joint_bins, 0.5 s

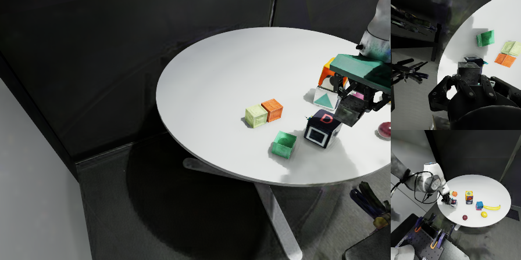R joints -8 18 6 -147 -10 165 82, 450 -3 168, 2 -1 -100, 96 27 2, 49. Camera 149 559 649, 65 -25 -72, -43 -90 -7

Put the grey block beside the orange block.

131 144 127 164 133 107 138 23
